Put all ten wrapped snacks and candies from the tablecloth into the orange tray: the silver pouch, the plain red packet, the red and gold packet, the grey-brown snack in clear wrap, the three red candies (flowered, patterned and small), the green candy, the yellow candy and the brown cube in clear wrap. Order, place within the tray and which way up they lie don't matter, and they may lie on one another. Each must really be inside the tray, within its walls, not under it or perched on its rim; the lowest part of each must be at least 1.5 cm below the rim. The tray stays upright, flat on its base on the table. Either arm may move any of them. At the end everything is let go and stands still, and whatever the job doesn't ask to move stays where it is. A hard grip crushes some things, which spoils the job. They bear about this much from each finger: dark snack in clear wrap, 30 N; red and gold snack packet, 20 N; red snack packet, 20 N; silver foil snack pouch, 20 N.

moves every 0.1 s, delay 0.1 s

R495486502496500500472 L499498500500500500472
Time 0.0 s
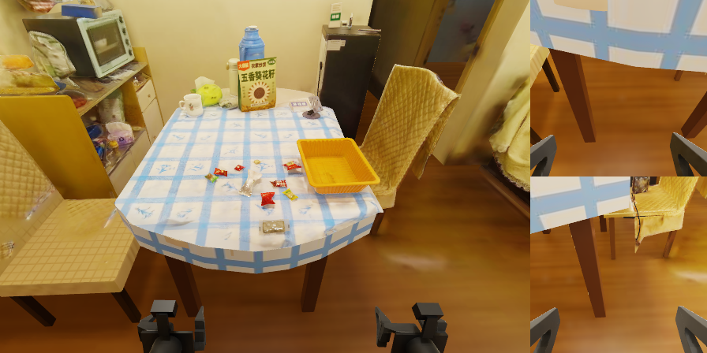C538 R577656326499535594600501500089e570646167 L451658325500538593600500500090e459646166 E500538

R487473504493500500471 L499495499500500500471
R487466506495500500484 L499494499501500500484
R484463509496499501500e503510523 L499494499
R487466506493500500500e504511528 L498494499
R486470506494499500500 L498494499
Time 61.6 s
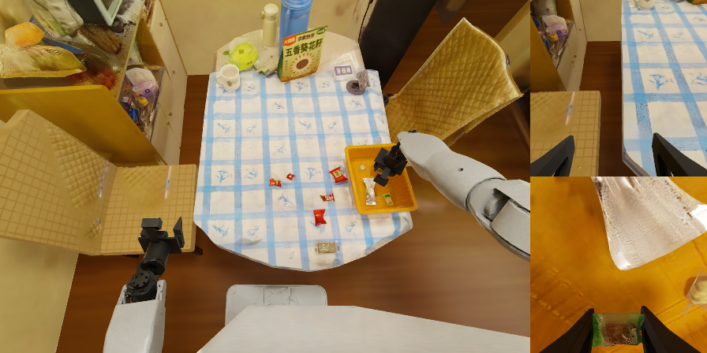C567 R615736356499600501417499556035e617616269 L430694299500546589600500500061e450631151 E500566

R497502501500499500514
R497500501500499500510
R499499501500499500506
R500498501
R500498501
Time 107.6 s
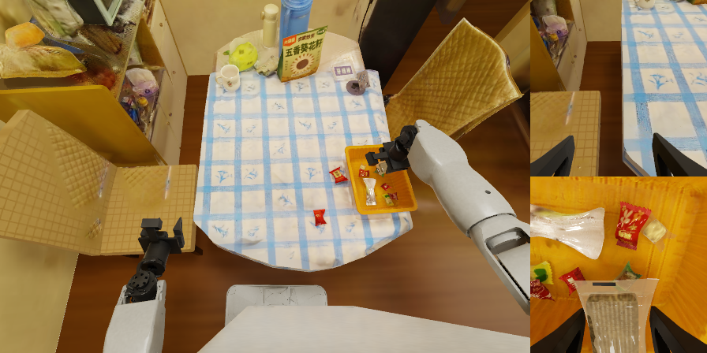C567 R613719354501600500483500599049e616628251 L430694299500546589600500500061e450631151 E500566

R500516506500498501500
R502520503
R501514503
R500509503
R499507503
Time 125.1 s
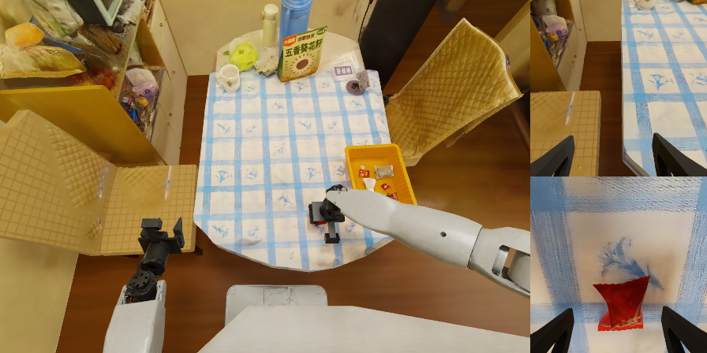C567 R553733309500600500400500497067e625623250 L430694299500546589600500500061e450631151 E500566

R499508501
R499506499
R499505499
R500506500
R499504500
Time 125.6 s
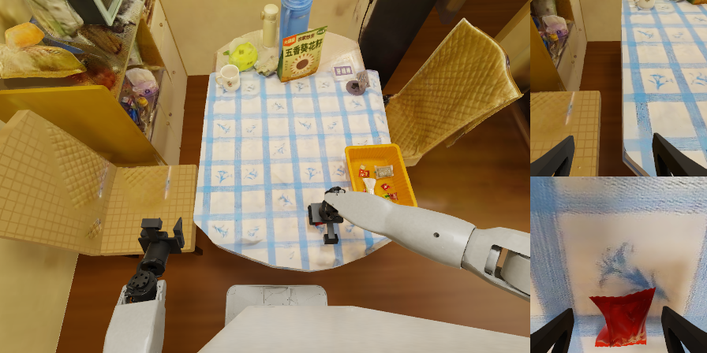C567 R553737309500600500400500497067e623624250 L430694299500546589600500500061e450631151 E500566

R499503500
R498503500
R499502500500499500495
R499501500500499500495
R499500500500500500495
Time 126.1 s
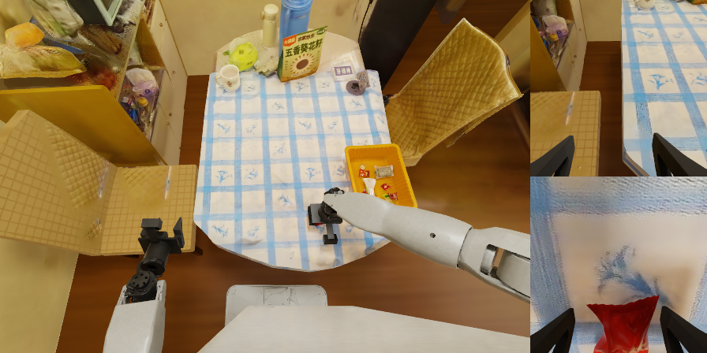C567 R552739309500600500400500497064e622625250 L430694299500546589600500500061e450631151 E500566

R499499501500500500495
R499498501500500500495
R500498501500500500495
R499499501500500500495
R499499500500500500495
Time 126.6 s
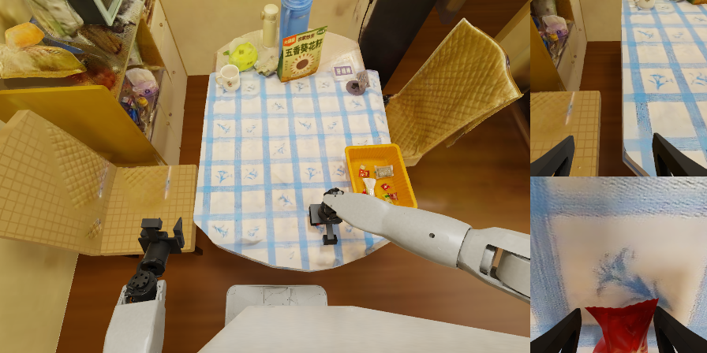C567 R552739309500600500400500496054e622625250 L430694299500546589600500500061e450631151 E500566

R500499500500500500495
R500499500500500500495
R500499500500500500495
R500499500500500500495
R500499500500500500495
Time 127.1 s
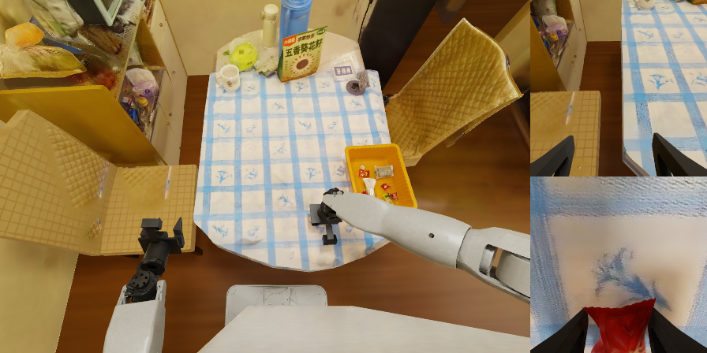C567 R552739309500600500400500496044e622625250 L430694299500546589600500500061e450631151 E500566

hold
hold
R501488501500500500495
R501477501500500500508
R503465504500504501500
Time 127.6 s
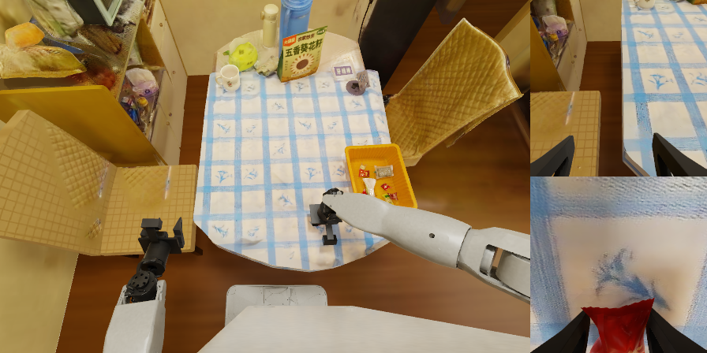C567 R552737308501600500400501496042e623624250 L430694299500546589600500500061e450631151 E500566

R510459512501509500500
R516462518501515500500
R518469519501518500500
R521477520500519500500
R523482522500519500500
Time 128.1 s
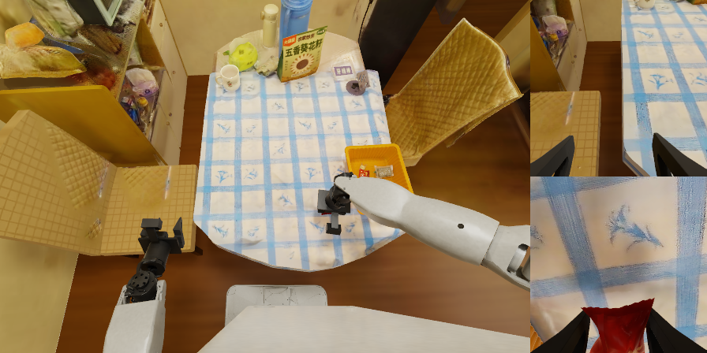C567 R556721315500600500401500517042e630620249 L430694299500546589600500500061e450631151 E500566

R525487524500519500500
R525491524500519500500
R528496525500520499500
R528498526500520499500
R527499526499519499500
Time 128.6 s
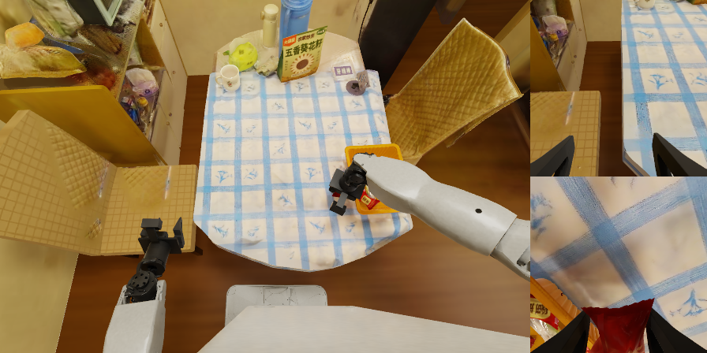C567 R567715327500600501413499549042e631618250 L430694299500546589600500500061e450631151 E500566

R526500526499519500500
R524500527500520500500e492504503
R522499528500520500500e490505504
R521500526500519500500
R521502524500519500500
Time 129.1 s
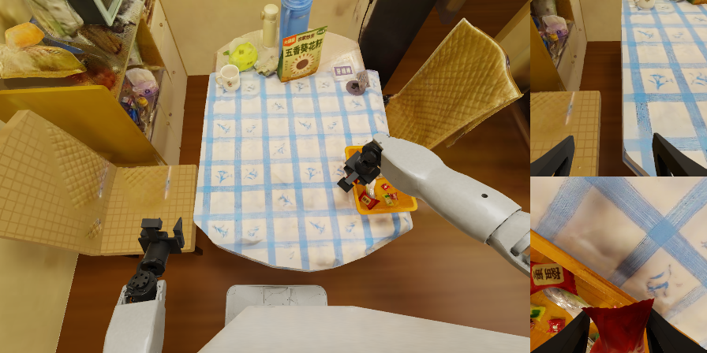C567 R581714341500600501435499576042e629619252 L430694299500546589600500500061e450631151 E500566

R522502525500519500500
R523501527500519500500
R522505528500520500500
R519509527500519500500
R510508515500512501500
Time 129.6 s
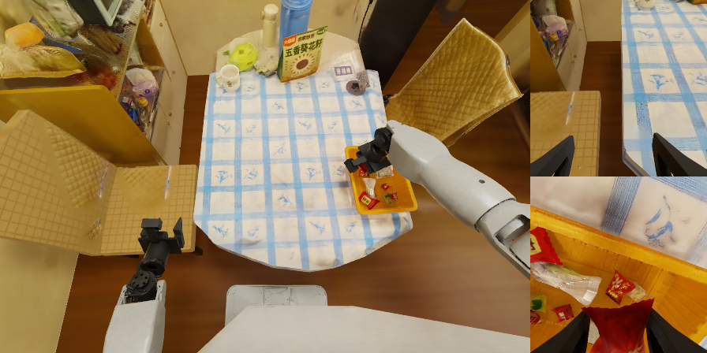C567 R594717353501600500463500593042e623620257 L430694299500546589600500500061e450631151 E500566

R503512509500508501500
R503515507500507501500
R504518507500508500500
R502512506500506500500
R500508505500503500500
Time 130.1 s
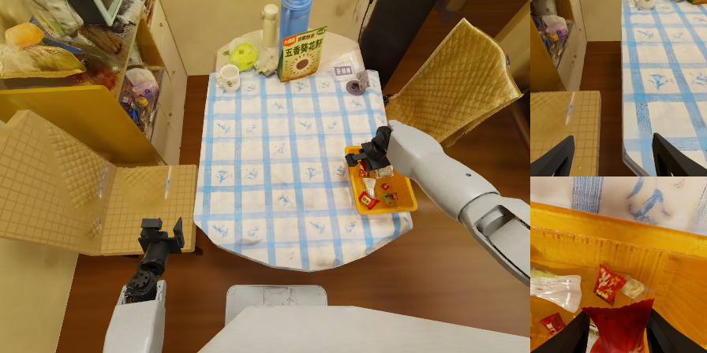C567 R597725357501600500478501597042e615622261 L430694299500546589600500500061e450631151 E500566

R499506505
R500506504
R500506502
R500506502
R500506502
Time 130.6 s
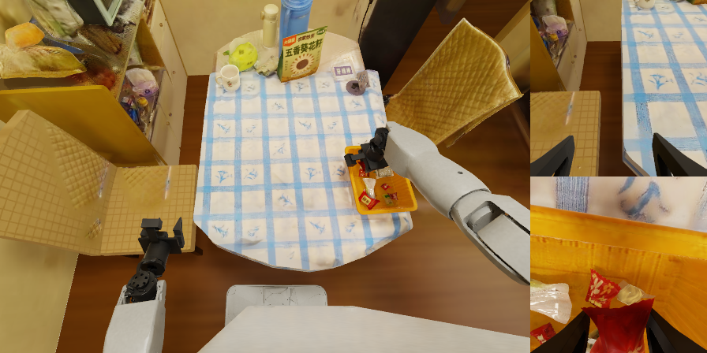C567 R598728358501600500480500598042e612623263 L430694299500546589600500500061e450631151 E500566

R499504502
R499502502500500500514
R499500502500500500511
R500499501500500500506
hold
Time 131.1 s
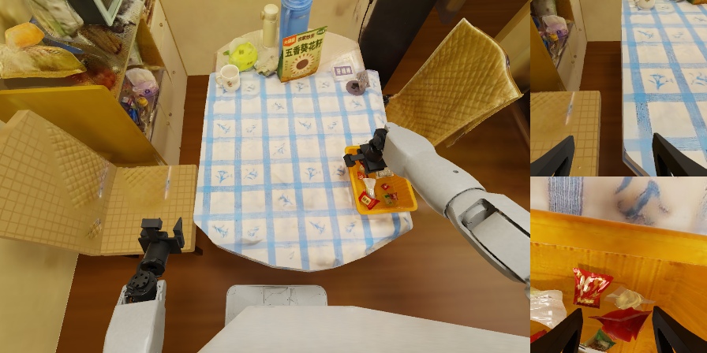C567 R597730359500600500480500598053e610623264 L430694299500546589600500500061e450631151 E500566

hold
hold
R500487500
R501475500
R502461496
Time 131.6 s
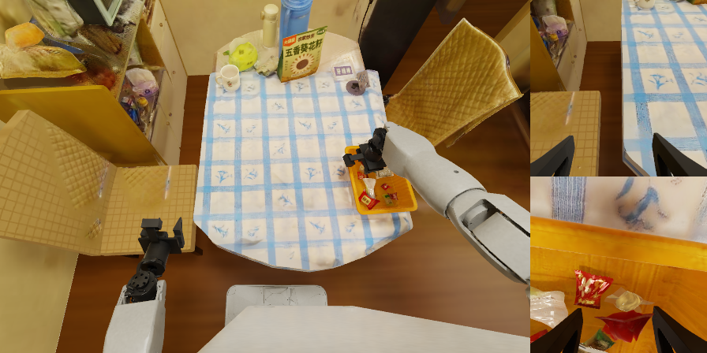C567 R596728358500600499479501598053e612623263 L430694299500546589600500500061e450631151 E500566

R508454492
R511456487
R512464481
R509472476
R508475474
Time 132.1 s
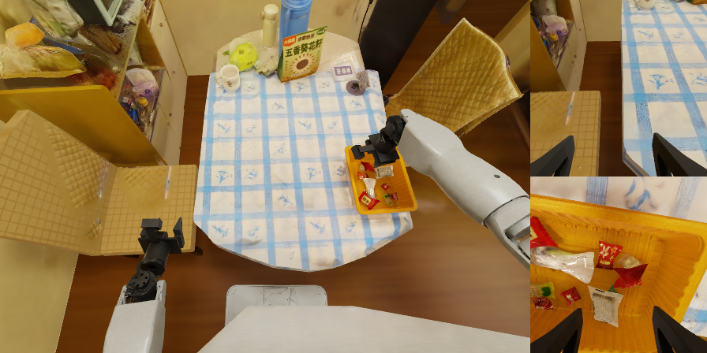C567 R598706354500600501479499598053e628618255 L430694299500546589600500500061e450631151 E500566

R509477472
R510477472
R511477474
R510478474
R506487483
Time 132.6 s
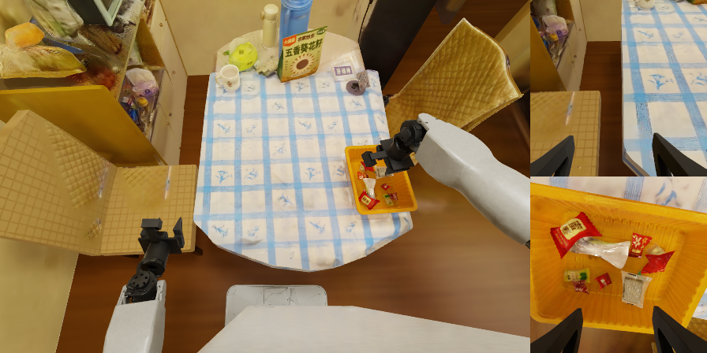C567 R601697343501600501479499598053e639614246 L430694299500546589600500500061e450631151 E500566

R503496492
R502500498
hold
hold
hold
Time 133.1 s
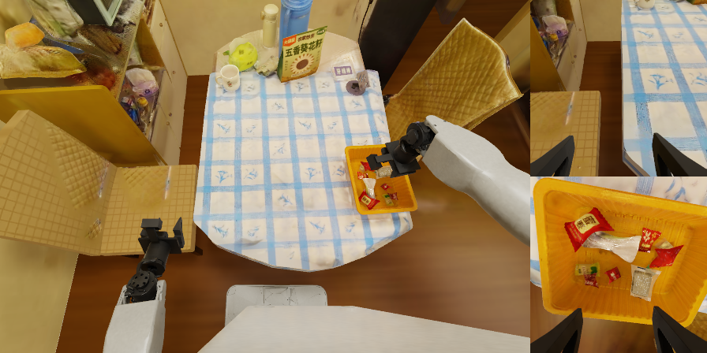C567 R602694340501600501478500598053e643611243 L430694299500546589600500500061e450631151 E500566

hold
hold
hold
hold
hold
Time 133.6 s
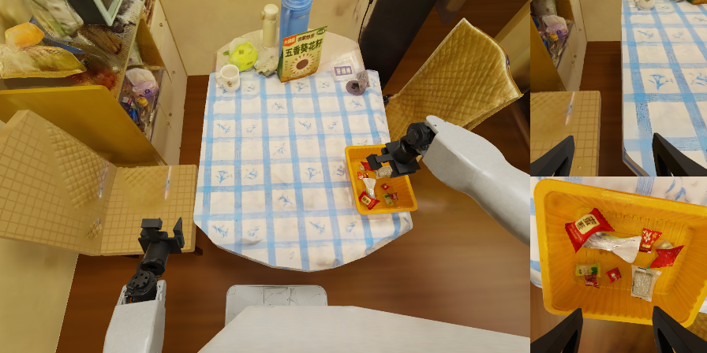C567 R602694339501600500479500598053e643611243 L430694299500546589600500500061e450631151 E500566

hold
hold
hold
hold
hold
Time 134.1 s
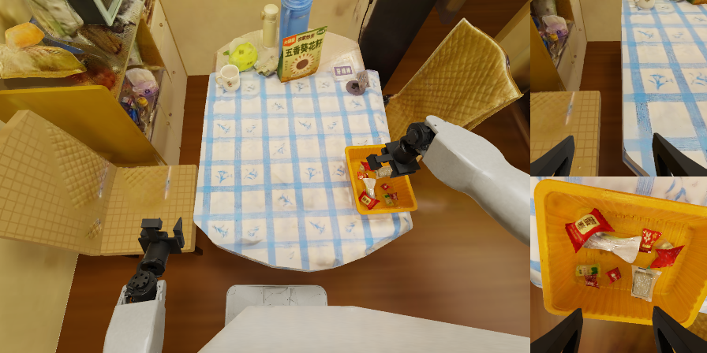C567 R602694339501600500479500598053e643611243 L430694299500546589600500500061e450631151 E500566

done
